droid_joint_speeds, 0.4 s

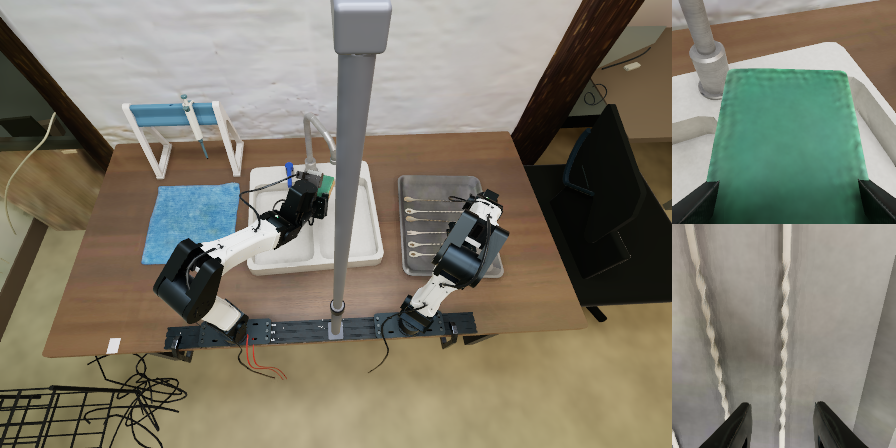R joints -38 98 59 -52 -1 55, 220 -420 54, -1 1 -100, -100 6 1, 33. L joints -39 86 51 3 -14 -15, 363 2 184, 78 -33 -52, -34 -94 9, 57. Camera -183 -19 999, 48 -3 -88, -5 -100 1

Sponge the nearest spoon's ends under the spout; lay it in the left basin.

[0.01, 0.09, -0.11, 0.21, 0.00, 0.02, 0.71, 0.00, 0.00, 0.00, 0.00, 0.00, 0.00, 0.83]
